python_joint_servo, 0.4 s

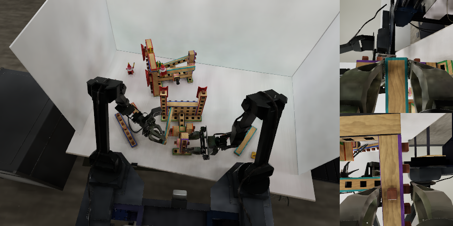R joints 19 24 68 108 75 -2, 144 -21 129, -7 96 -26, -100 -6 4, 43. L joints -8 30 44 -60 89 69, 152 80 138, -59 -79 -16, -1 20 -98, 31. Camera -197 31 996, 50 3 -87, 7 -100 1
right.servo_j([0.339, 0.416, 1.186, 1.881, 1.317, -0.029])
right.gripper.move(0.043)
left.servo_j([-0.143, 0.529, 0.775, -1.051, 1.549, 1.208])
left.gripper.move(0.031)

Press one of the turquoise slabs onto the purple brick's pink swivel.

right.servo_j([0.339, 0.421, 1.202, 1.890, 1.313, -0.025])
right.gripper.move(0.000)
left.servo_j([-0.171, 0.541, 0.766, -1.091, 1.552, 1.221])
left.gripper.move(0.000)
